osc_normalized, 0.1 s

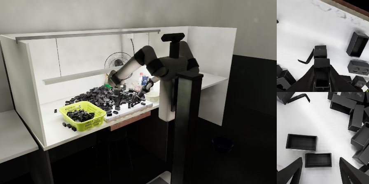R 481 -62 25, 36 49 -80, 82 -58 1, 57. L 498 89 54, -1 2 -100, -36 93 2, 21. Camera -848 990 753, 72 -60 -34, -64 -77 0

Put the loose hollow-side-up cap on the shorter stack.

[0.000, 0.002, -0.011, 0.000, 0.000, 0.000, -0.30, 0.000, -0.002, -0.004, 0.000, 0.000, 0.000, 0.66]
